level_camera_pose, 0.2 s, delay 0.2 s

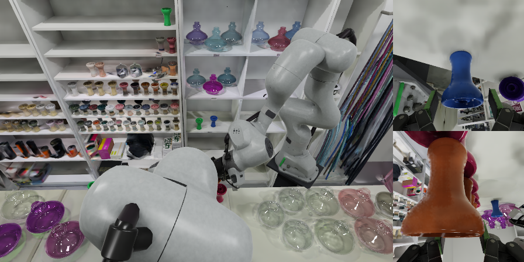R 2 763 592, -72 68 14, -18 0 -98, 54. L -26 853 343, 30 85 -44, 83 -1 55, 80. Camera 1136, 0 65 76, 100 0 0
R501691398428568514482500402054 L493713336530585456583499555080

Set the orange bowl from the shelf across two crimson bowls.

R501691398427568513482500402014 L493713336529585456583500555080
